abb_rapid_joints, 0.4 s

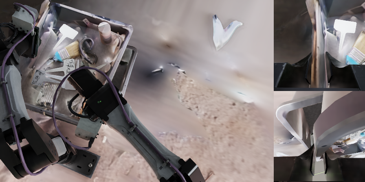R joints 66 115 112 -71 -1 -117, 216 176 196, 9 24 -97, -5 97 23, 16. L joints 48 81 61 -27 32 37, 295 456 190, 78 8 -63, 3 -99 -10, 28. Camera 53 -5 1076, 23 10 -97, 39 -92 0
T_ROB_R: MoveAbsJ [65.7,115.4,111.5,-71.4,-0.8,-116.6], vmax, fine, tool0;
T_ROB_R: g_MoveTo 16.2;
T_ROB_L: MoveAbsJ [48.4,80.7,60.7,-27.1,31.7,37.0], vmax, fine, tool0;
T_ROB_L: g_MoveTo 28.3;

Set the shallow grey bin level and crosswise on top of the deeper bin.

T_ROB_R: MoveAbsJ [65.9,115.1,109.8,-71.7,-0.5,-114.8], vmax, fine, tool0;
T_ROB_R: g_MoveTo 0.0;
T_ROB_L: MoveAbsJ [48.7,81.6,58.6,-25.7,32.8,35.5], vmax, fine, tool0;
T_ROB_L: g_MoveTo 0.0;
